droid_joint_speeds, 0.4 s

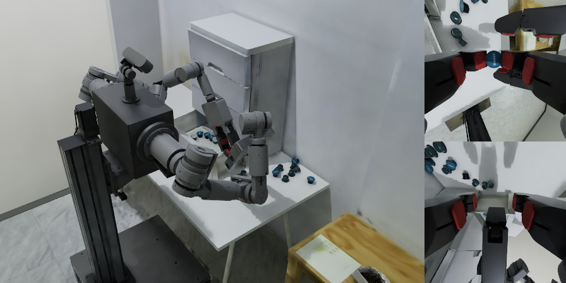R joints 151 -87 66 104 60 -118 -24, 437 -137 187, 20 54 -82, -98 8 -18, 106. L joints -148 -105 148 -86 -50 89 -74, 431 -112 190, 8 -55 -83, -18 -83 53, 3. Camera -550 -1267 1316, 49 67 -56, 81 -59 0

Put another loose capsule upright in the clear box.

[0.18, -0.49, -0.36, -0.49, -0.68, -0.11, 1.56, 0.00, -0.32, 0.18, -0.16, -0.04, -0.31, 0.46, 0.05, 1.00]
